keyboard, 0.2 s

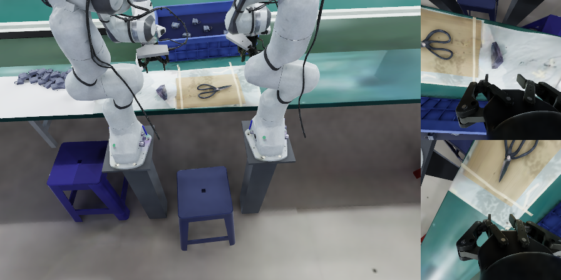R 178 828 1102, 2 100 -3, -64 3 76, 54. L -278 818 1033, 1 100 0, -98 1 -22, 80. Camera 934, -1 80 59, 100 1 0

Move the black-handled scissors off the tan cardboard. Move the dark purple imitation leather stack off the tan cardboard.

R> a23 s16 e4 x1 L> d7 f25 s10 x1
